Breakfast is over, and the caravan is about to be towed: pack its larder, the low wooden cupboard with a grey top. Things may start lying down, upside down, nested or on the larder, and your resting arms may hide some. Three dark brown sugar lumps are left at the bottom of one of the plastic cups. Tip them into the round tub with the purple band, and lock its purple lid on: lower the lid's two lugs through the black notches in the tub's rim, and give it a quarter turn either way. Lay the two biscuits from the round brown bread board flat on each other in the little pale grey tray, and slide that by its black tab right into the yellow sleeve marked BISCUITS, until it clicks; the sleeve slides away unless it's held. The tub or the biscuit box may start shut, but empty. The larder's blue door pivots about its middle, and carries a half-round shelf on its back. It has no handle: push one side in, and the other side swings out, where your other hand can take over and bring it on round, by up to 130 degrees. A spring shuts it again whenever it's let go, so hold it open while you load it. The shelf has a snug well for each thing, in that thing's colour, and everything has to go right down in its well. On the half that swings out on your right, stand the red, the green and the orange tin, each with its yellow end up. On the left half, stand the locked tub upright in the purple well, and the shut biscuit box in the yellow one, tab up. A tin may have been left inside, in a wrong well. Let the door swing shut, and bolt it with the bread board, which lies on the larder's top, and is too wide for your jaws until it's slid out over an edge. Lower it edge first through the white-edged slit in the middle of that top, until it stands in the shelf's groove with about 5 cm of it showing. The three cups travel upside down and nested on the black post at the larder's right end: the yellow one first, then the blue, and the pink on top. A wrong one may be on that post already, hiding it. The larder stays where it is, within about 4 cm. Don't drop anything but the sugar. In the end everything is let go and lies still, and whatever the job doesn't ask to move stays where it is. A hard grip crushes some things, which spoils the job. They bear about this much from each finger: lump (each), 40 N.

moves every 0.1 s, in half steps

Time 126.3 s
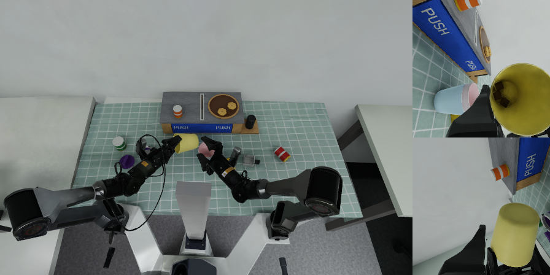C558 R500685350442516580478592466078 L479683353559521578533406500075

R488508497 L494498502
R492506497 L496498502
R495504498
R497502499
hold
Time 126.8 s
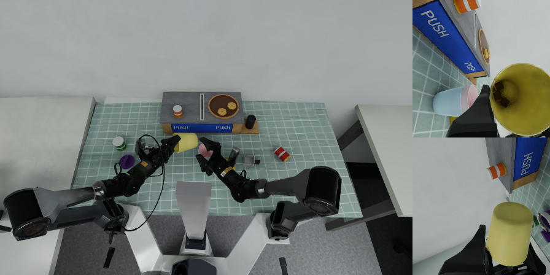C558 R498686350441517579480592465078 L478683354559519579532405499075

hold
hold
R484500513503500501500
R471502528503498503500
R464502537504498505500
R466498543503500507500
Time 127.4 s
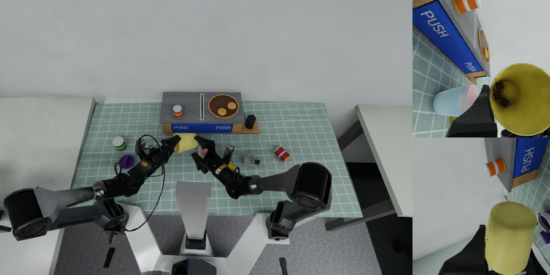C558 R493688353439518577483592465078 L478683354559519579533405499075

R472496540502500506500
R477496538502502506500
R484498529
R492500521
R499496513
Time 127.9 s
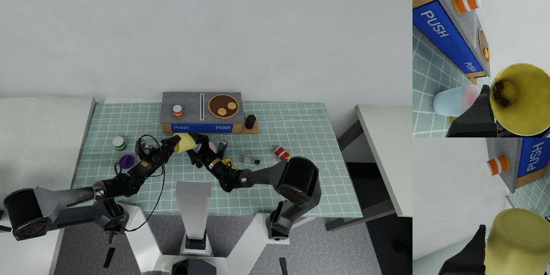C558 R488689359438517577482592466078 L478683354559519579533405499075

R504494509
R505492507
R505494507
R505494507500502504460
R504494505500502504460
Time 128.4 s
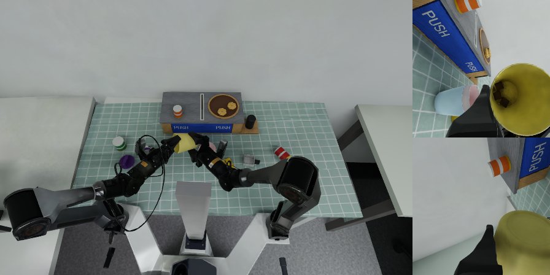C558 R488689359439516577481592466063 L478683354559520579533406499075

R503496503501502502460
R503498501498502501460
R503498501500502500460
R503498501500500500460
L501498502501500497514
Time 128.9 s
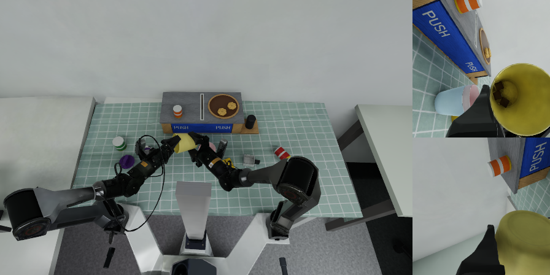C558 R488689359439516577481592466061 L478683354559520579533406499075

L501498502501500497514
L501498502500500500511
hold
L502506499
L501508497
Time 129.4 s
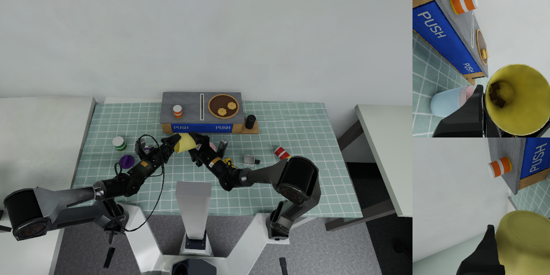C558 R488688360439516578480592466060 L478682354559518579532405498087

L484500483499498503500
L470494470500496504500
L462488468502496510500
L462490473503496516500
L473488483505500522500
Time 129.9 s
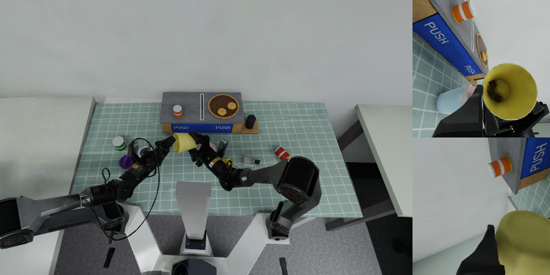C558 R488688360439516578480592466061 L473679350556518581535407497087

L483482492507502527500
L495466504513504531500
L501454513518506536500
L506444519522508536500
L509438520524510535500
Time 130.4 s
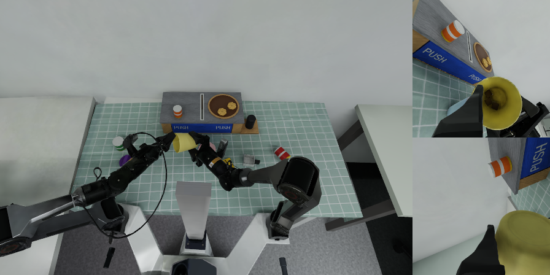C558 R488688360439516578480592466060 L472670352553522582557419484087

L515434520525512533500
L519434520527514532500
R470498506 L523444518525512528500
R440496513 L526456519522510525500
R418492518502498499490 L526464519518508523500
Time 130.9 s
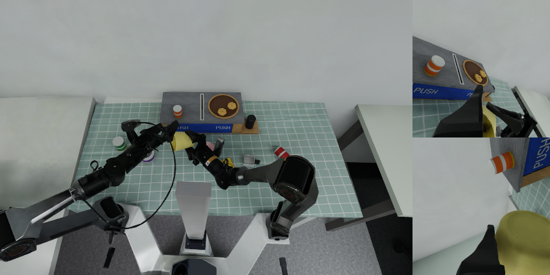C558 R483687361439515577481592467060 L475657356554516582570437466087

R439498511 L519478514511506515500
R439502511 L524480520513506516500
R429506513498498501490 L531476528517506519500
R427506512 L534474529518508521500
R427514512498496501490 L546476537520508522500
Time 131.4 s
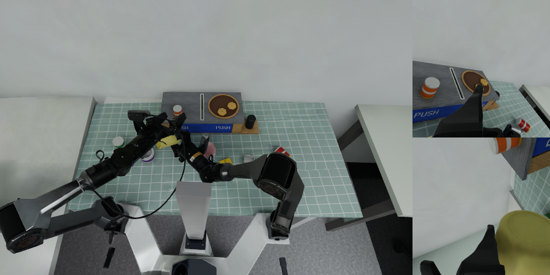C558 R470688364437515576481592467060 L481652362555514582576452457087

R428520514500496500490 L558482545523508527500
R442520512 L551486537518506521500
R452526514 L556492535519506518500
R456530519500496500490 L563496536520508517500
R455534521 L572496537520510516500
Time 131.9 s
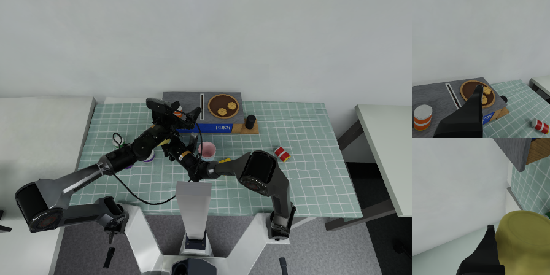C558 R459693367435515575483593466060 L493651370558513581580471447087

R462550527 L551496522513506510500
R472560531501496502490 L524494509508502503500
R481556532 L506494504
R491544525500496504490 L501494502
R498532520501496506490 L501496502
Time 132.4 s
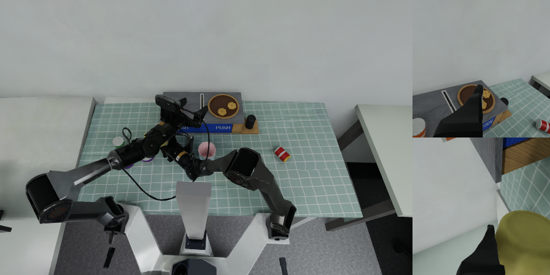C558 R455706372433518572486592464060 L497651372559511580580477444087

R501524517501496508490 L501496502
R500520515501498508490 L501496502
R500516511501498506490
R499514509
R499512509
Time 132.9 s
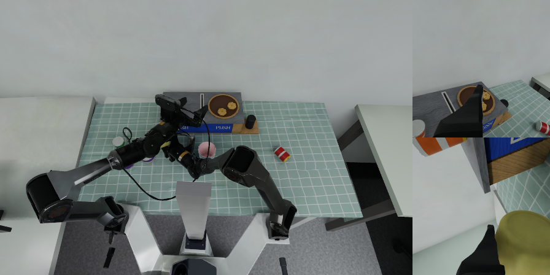C558 R456712374432518571486592463060 L497650372559511580580477444087

R499510509
R499510509
R499508509500500504490
R499502507
R498496505501500506490
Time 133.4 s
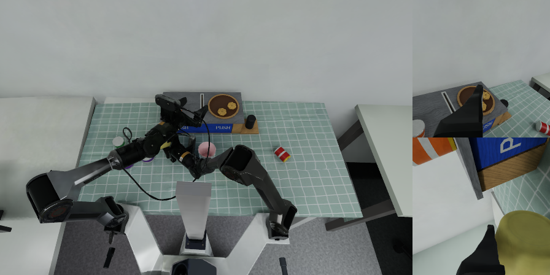C558 R457715375431518570486592462060 L497650372559511580580477444087

R497494503
R497494503
R497496503
R497496503
R497496503
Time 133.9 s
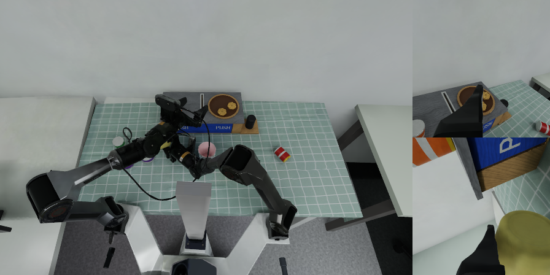C558 R457715375431517570485591463060 L497650372559511580580477444087

R497494503
R498494501
hold
hold
hold
R497496497508500488490
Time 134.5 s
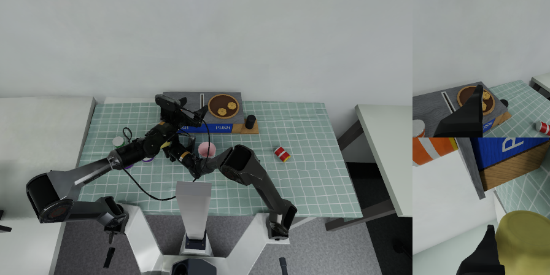C558 R456714376431516571484592463060 L497650372559511580580477444087

R491490495513500475490
R491490495520500465490
R490488491520500461490
R490486491520500461490
R490486491518500462490
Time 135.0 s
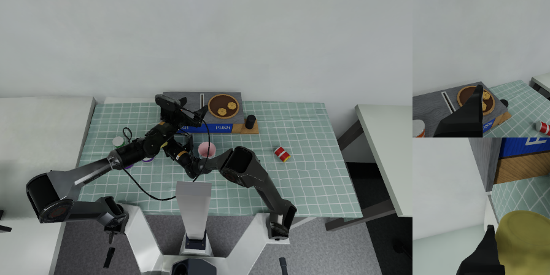C558 R455712375435521573506597477060 L497650372559511580580477444087

R490488491517500462490
R489488489515500463490
R488488488516500465490
R488486488514500468490
R488488488513500470490
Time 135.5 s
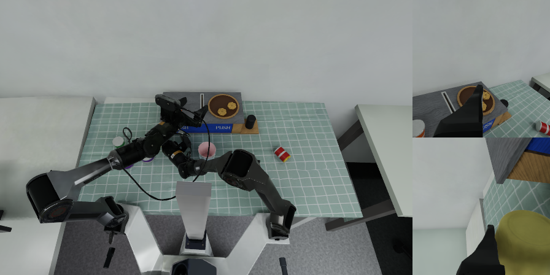C558 R452710375441526577528595488060 L497650372559511580580477444087

R486488487512500471490
R486490487510498472490
R485492485510498472490
R487496484509498475490
R484496483509498475490
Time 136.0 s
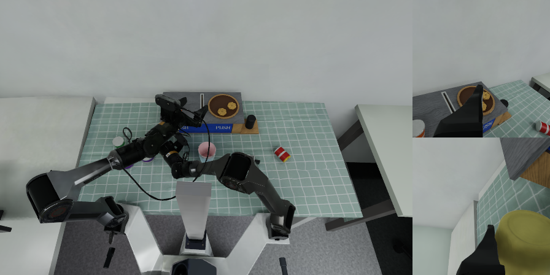C558 R450707374447529580544590497060 L497650372559511580580477444087

R485498485509498475490
R485500485509498475490
R485504485509498475490
R485506485509498475490
R485504485509498475490
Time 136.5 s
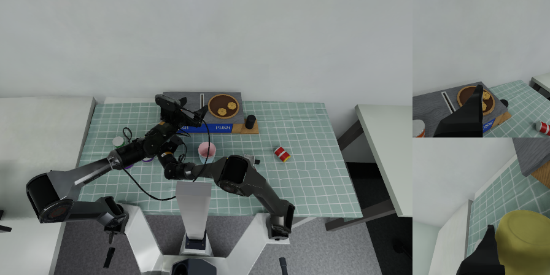C558 R447706372452531582558582503060 L497650372559511580580477444087

R485502485511500474490
R485502485511500474490
R485502485511500474490
R485502485511498474490
R486502487511498474490
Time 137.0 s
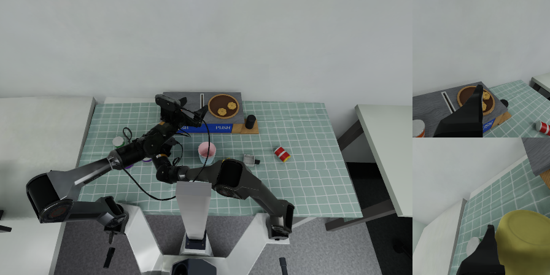C558 R444705370457531585570571509060 L497650372559511580580477444087

R486502487509498475490
R485502485509498475490
R490504487506498482490
R493504490502498490490
R494506492
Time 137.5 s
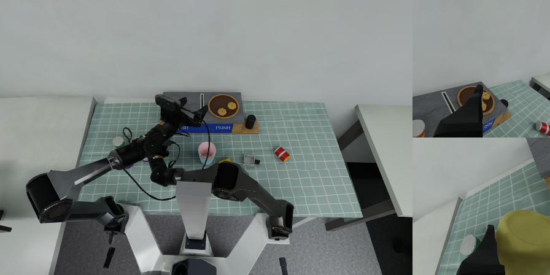C558 R442705369461532586578562512060 L497650372559511580580477444087

R495506493
R494504492
R494504492
R495504493
R496504495
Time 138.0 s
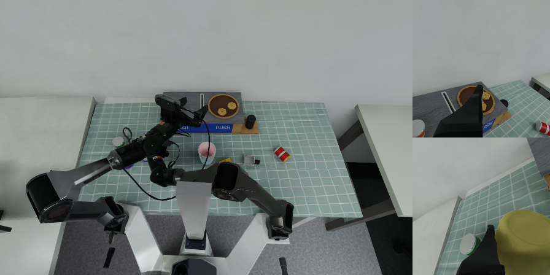C558 R442705369461532586578561513060 L497650372559511580580477444087

R498502496
R498502496
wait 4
R510480502501500497490
R519458505
R543450510505498491490
R565450514508498488490
